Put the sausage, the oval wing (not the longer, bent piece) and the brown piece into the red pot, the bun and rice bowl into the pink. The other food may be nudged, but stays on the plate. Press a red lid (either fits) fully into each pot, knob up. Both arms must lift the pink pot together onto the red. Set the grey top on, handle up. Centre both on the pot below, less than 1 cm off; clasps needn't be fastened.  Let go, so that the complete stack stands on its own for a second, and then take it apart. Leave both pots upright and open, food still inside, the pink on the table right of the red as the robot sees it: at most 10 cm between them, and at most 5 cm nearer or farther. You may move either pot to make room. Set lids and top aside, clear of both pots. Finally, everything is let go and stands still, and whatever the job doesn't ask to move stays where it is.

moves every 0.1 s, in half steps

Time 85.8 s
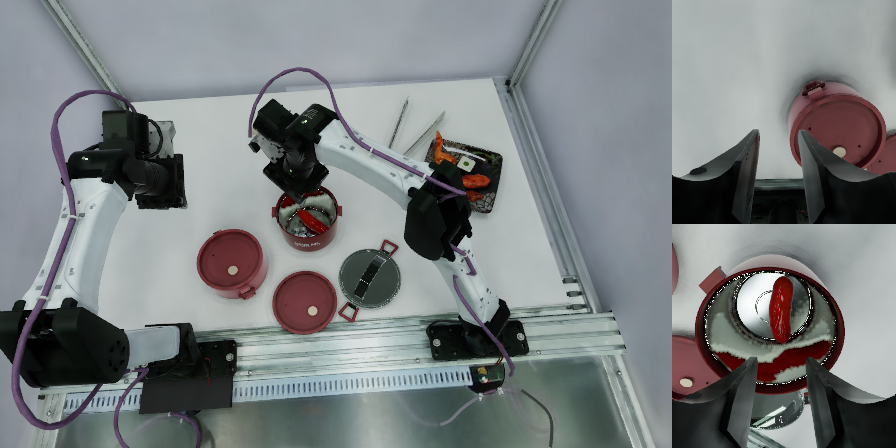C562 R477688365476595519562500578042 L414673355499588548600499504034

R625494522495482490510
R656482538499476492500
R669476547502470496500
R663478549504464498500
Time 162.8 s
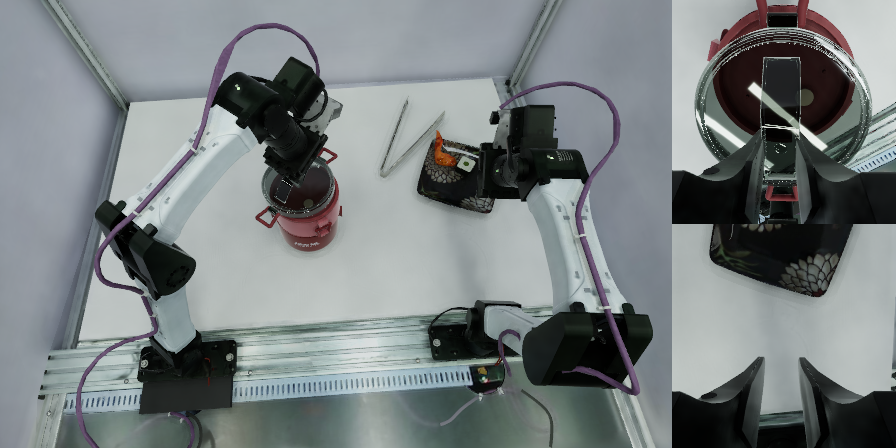C562 R572673359501583556600501496030 L478661360521593529581501441024

L506472500507504490490
L508472501509504491490
L506472500509504491490
L508474507509504491490
L509474513509504491490
L511476519509504491490
L515478523507504490490
L515486519507504490490
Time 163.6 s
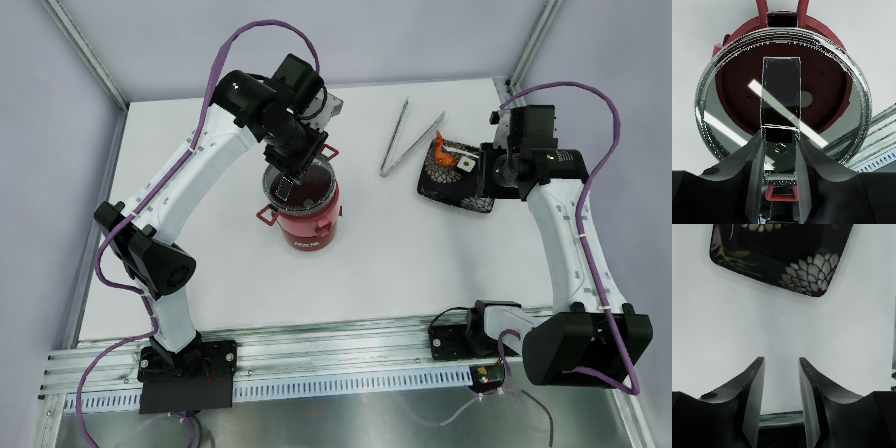C562 R572673359501583556600501496030 L478659361522592531580501440024

L513502515505504492490
L509508509502504494490
L507512509502504494490
L509504509505504492490
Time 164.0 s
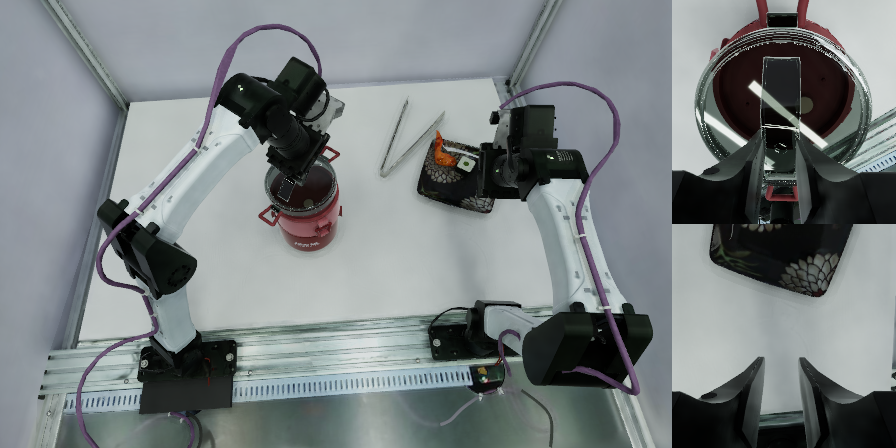C562 R572673359501583556600501496030 L479663362521593530580501440024

L509500509505504492490
L507496509507504490490
L508494507507504490490
L506494506507504490490
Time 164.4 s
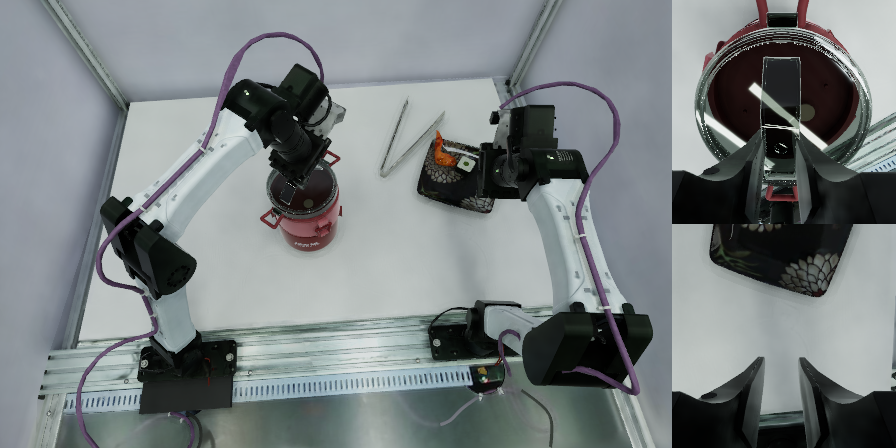C562 R572673359501583556600501496030 L479666362521593529580501440024

L506490504507504490490
L506488506509504489490
L506486504509504489490
L506480504509504489490
